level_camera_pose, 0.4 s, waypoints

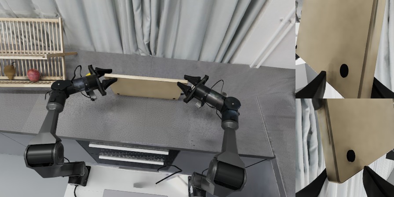R 171 615 481, -73 14 67, -67 7 -74, 43. L -146 622 510, 85 18 50, -49 -11 86, 45. Camera 883, 2 85 53, 100 -2 0
R543654370427514567433507426043 L464656378585518550451489586045

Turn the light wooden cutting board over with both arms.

R544658373429518568431500428040 L464658380583520551448500585039
